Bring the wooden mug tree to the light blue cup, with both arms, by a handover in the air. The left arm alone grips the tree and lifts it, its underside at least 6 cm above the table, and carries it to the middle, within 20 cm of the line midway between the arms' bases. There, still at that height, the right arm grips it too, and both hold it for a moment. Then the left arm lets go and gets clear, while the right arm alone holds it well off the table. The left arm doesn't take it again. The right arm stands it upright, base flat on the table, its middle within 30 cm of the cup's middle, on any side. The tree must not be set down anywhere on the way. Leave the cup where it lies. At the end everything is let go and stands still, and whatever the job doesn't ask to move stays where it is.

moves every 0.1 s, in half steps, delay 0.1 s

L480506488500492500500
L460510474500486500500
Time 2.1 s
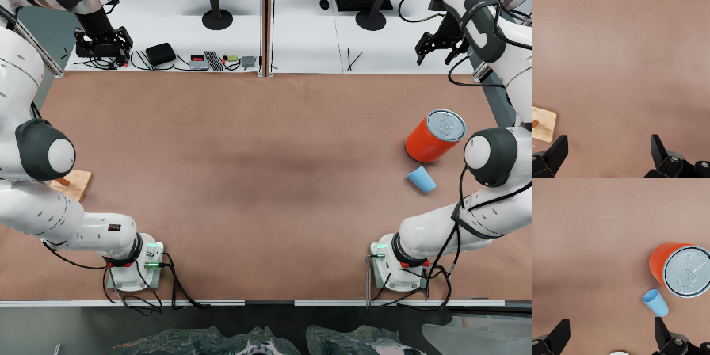C566 R642663429504600492600496498089e637618320 L377664432495600498599506513088e374618317

L438516458502476498500
L422518444502470498500
L416518434504468498500
L438510440506474498500
L444512440506474498500
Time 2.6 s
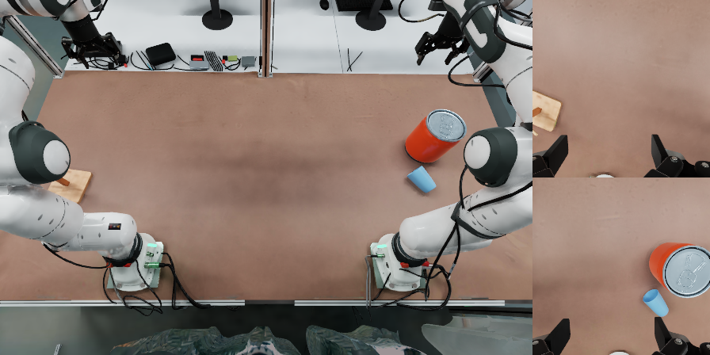C566 R642663429504600492600496498089e637618320 L365668427495600496596506526088e373617313

L444514438506472496500
L436518436506470496500
L446514446506476496500
L444516444506474496500
L444516444508472496500
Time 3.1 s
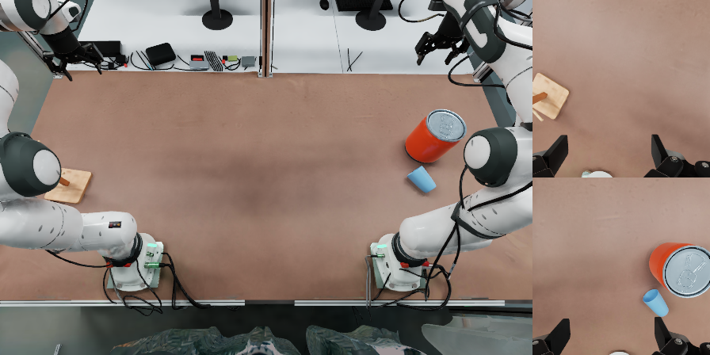C566 R642663429504600492600496498089e637618320 L352671418496600496591506541088e372615304

L438518440508468496500
L450514448506474498500
L446514446506474498500
L444514444506472498500
L434516442508470498500
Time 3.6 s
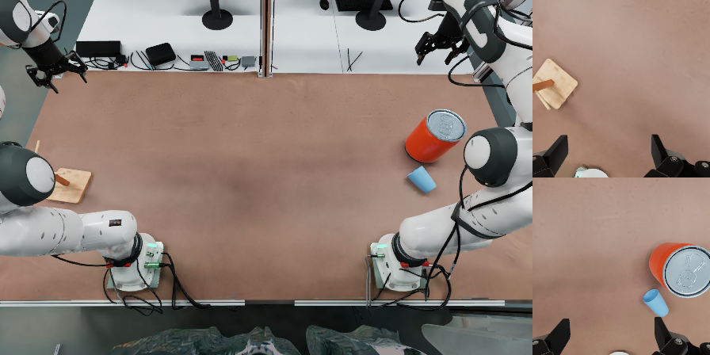C566 R642663429504600492600496498089e637618320 L341675410497600497583504555088e371615298

L446512450508476500500
L442514446508474500500
L440514444506472500500
L432516440506470502500
L444512450506476502500
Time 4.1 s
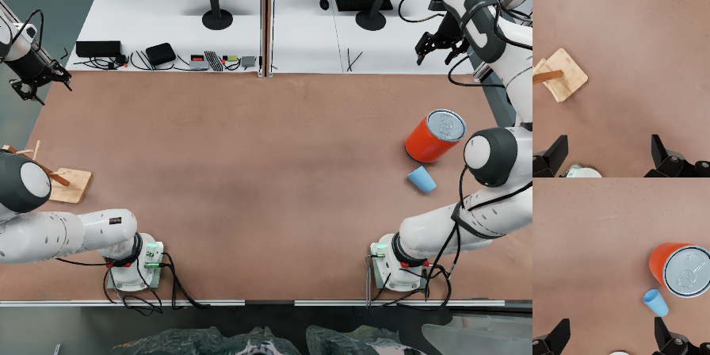C566 R642663429504600492600496498089e637618320 L329678402499600498573502568088e371615292

L440512448506476502500
L436514444504474504500
L428516440504470504500
L440512448504474504500
L438512448504474506500
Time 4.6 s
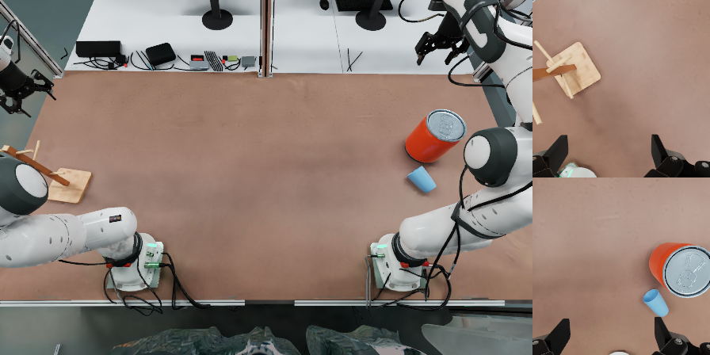C566 R642663429504600492600496498089e637618320 L316682394501600499561500579088e371615289

L436514446504474506500
L428516440504470506500
L442514448504476506500
L440516446504474506500
L438518446504474506500
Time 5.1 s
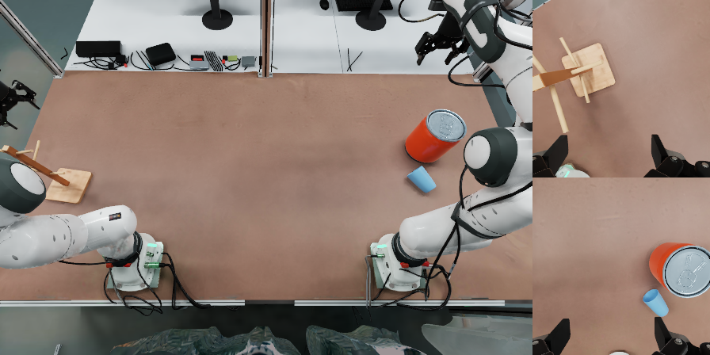C566 R642663429504600492600496498089e637618320 L304686386501600500547500588088e371615287

L430522442504470506500
L442518450504476506500
L442522450504476504500
L446522452502476506500
L446522456502476506500
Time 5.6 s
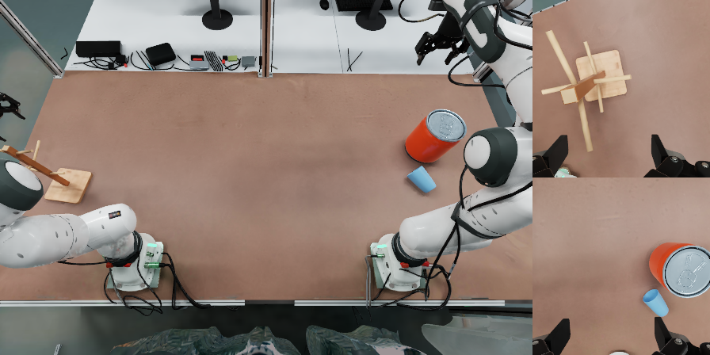C566 R642663429504600492600496498089e637618320 L293690378500600502533498594088e370616286

L450522460502478506500
L458518466500482504500
L464516472500486504500
L468514478500488506500
L472512482500490506500
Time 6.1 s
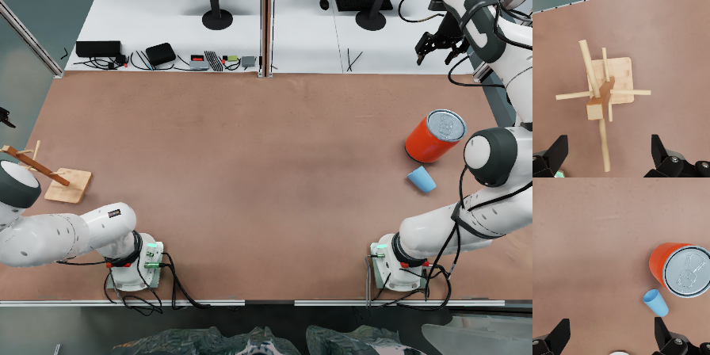C566 R642663429504600492600496498089e637618320 L286694372500600504522497597088e370616285

L474512484498490506500
L474512484498490504500
L474512484498490504500
L472512486498492504500
L476510488498494504500
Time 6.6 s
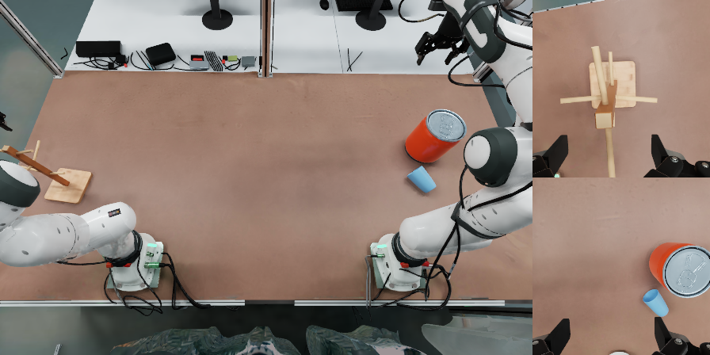C566 R642663429504600492600496498089e637618320 L283696370499600504517496598088e370616285

L480508492498496504500
L484506494496496504500
L486504496498496504500
L486502496498498504500
L488502496498498506500
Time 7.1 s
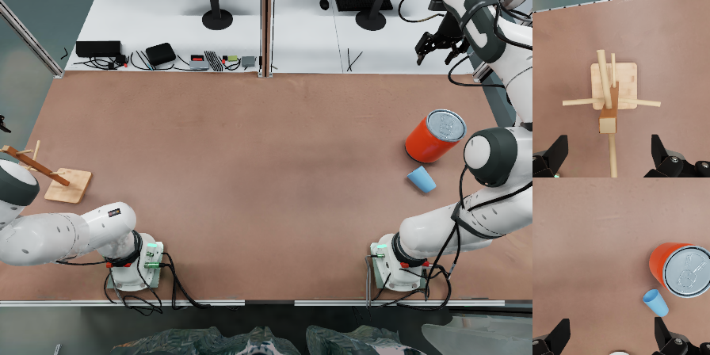C566 R642663429504600492600496498089e637618320 L282697369499600504516496599088e370616286

L488502496
L492502496
hold
hold
hold
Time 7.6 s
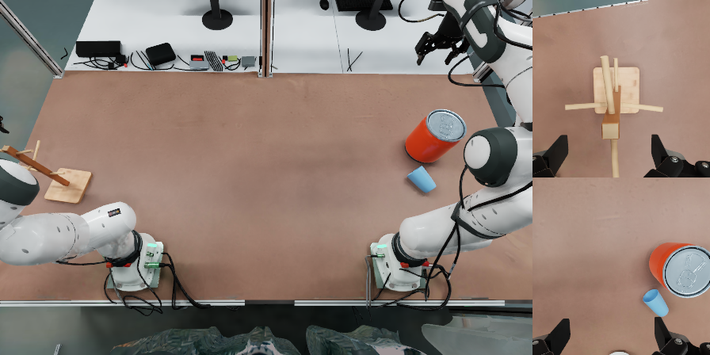C566 R642663429504600492600496498089e637618320 L280697369497600503515497599088e370616286

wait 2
L502510502
L500522502
L500536502
L498540500
L498540500498498498500
L498532500
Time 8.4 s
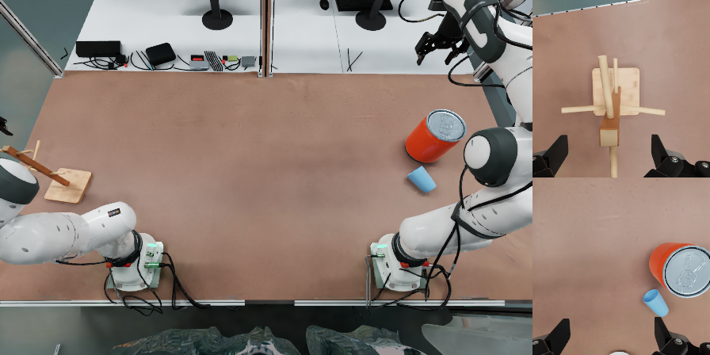C566 R642663429504600492600496498089e637618320 L280702369497600503515497599088e369616286

L498526500
L498520500
L498518500
L498518500
L498518500
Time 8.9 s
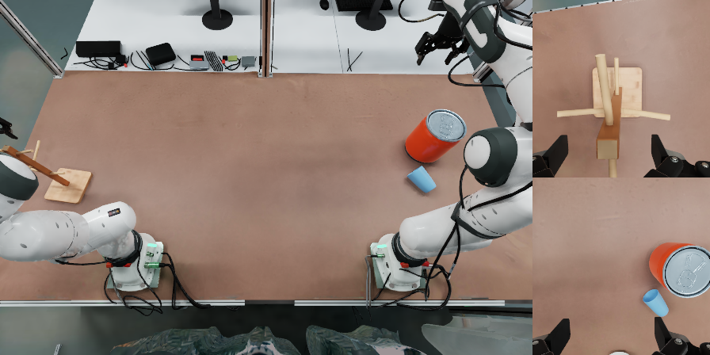C566 R642663429504600492600496498089e637618320 L280707369497600502514498599088e369615288

L498514500502500500460
L498508500502500500460
L498504500502500498460
L500500498502500498460
L500500498502500498460
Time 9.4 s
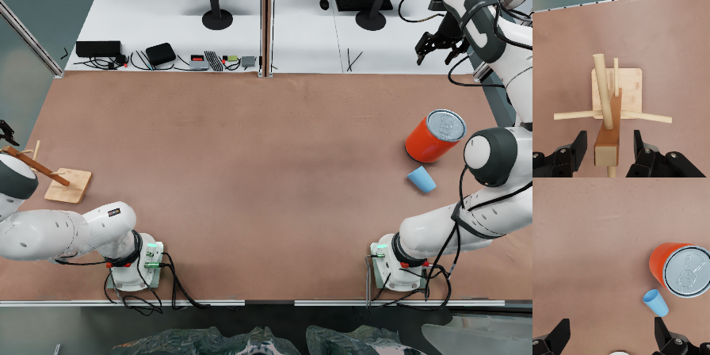C566 R642663429504600492600496498089e637618320 L280709369496600502514498599049e368615288

L500500500502500498460
L502498502502500498471
L502498502502500498477
L502498502502500498477
L502498502502500498477
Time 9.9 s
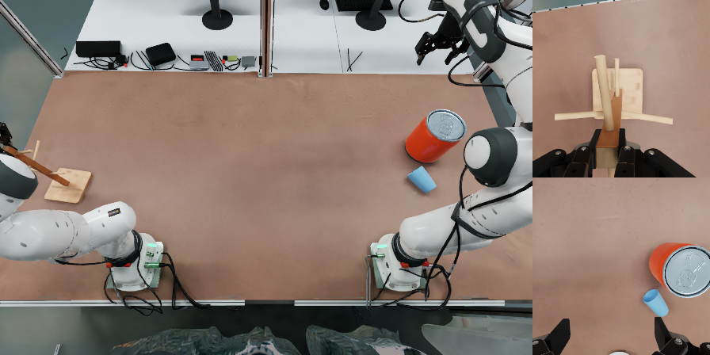C566 R642663429504600492600496498089e637618320 L279709369497600503514498599023e368615288

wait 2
L504498502
L504500504
L504500504
L504500504
L504500504
L504500504
L504500504
L504500504
L504500504
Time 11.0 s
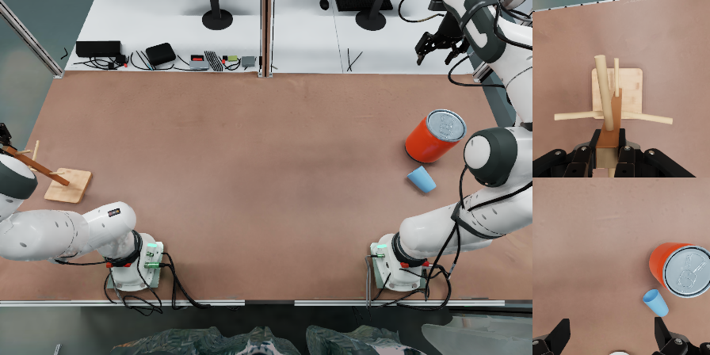C566 R642663429504600492600496498089e637618320 L279709369497600503513497599023e368615288

L504500502
L504500502
hold
hold
hold
hold
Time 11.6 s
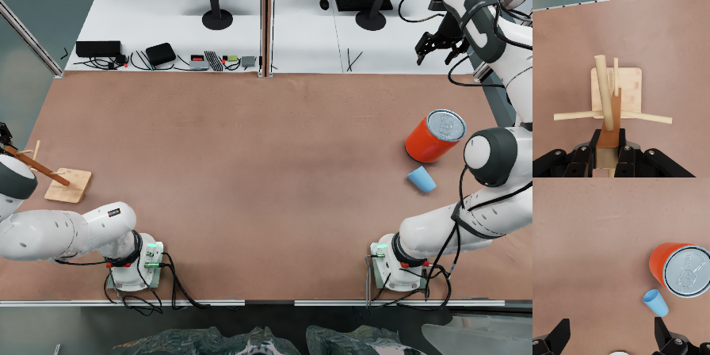C566 R642663429504600492600496498089e637618319 L279709369497600503514497599023e368615288

R490504498502496504500 L500474500
R478506498506492508500 L500450500
R464510496510488512500 L508422502
R452512492512484516500 L512396500
R446512484514482520500 L518380500
R456508478512486516500 L516400496
R456506476512486516500 L536410498500504506490
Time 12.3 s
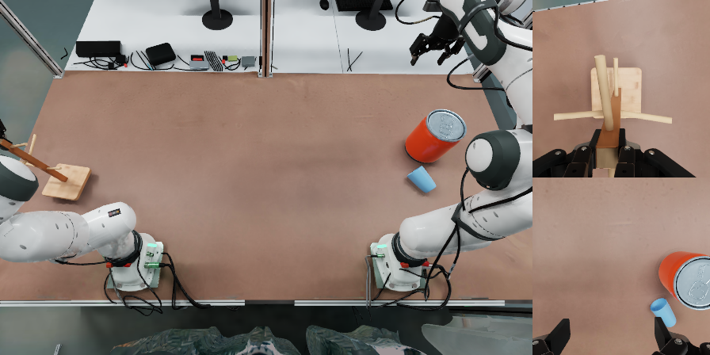C566 R637665431499600496600501504089e637618317 L281698371499600503515497599023e369616287

R452508476514484518500 L552420498500508504490
R444510478516482520500 L568422500498512504490
R442514478516482522500 L580430500498520504490
R440514476516480522500 L586438502500526506490
R442514476516482520500 L584450500500530506490
